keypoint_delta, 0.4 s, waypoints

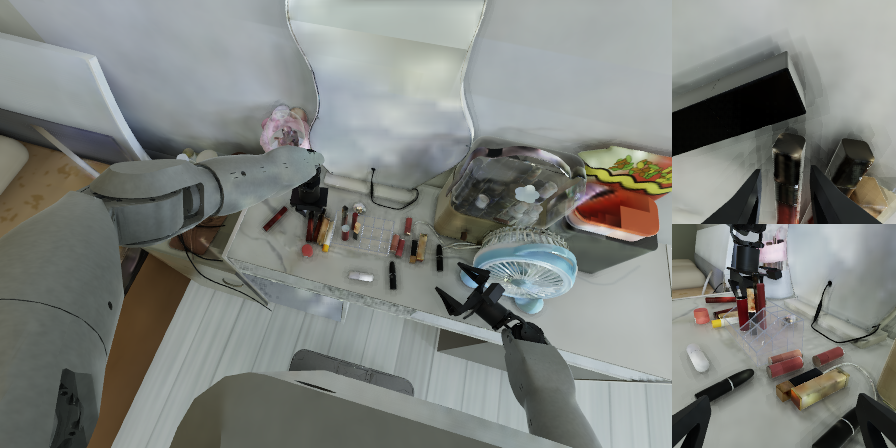R 298 836 216, -71 6 70, 70 0 71, 89. L -74 913 436, -2 99 -17, 100 1 -7, 30. Base. Head 15 66. Camera 931, 0 92 40, 100 0 0

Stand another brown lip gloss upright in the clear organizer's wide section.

R500500500497500497503500503 L501503499496500500507501500 B500500500
